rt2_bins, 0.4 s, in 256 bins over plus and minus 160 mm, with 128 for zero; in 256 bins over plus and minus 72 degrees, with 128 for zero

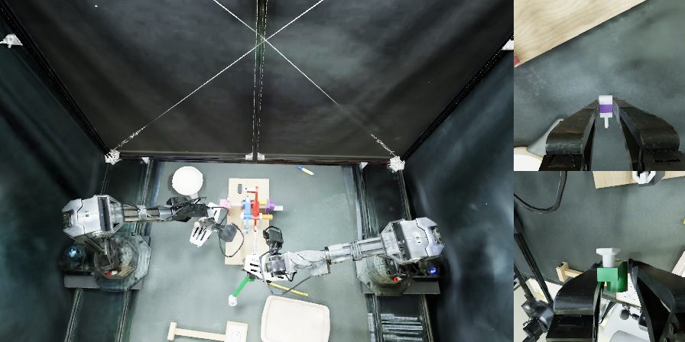R -59 5 158, 0 46 -89, -14 -88 -45, 20. L 109 171 51, -1 1 -100, -92 39 1, 13. Camera -218 11 1249, 43 -1 -90, 2 -100 2

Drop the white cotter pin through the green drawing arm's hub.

0 128 128 128 128 128 128 255 129 128 127 128 128 129 255
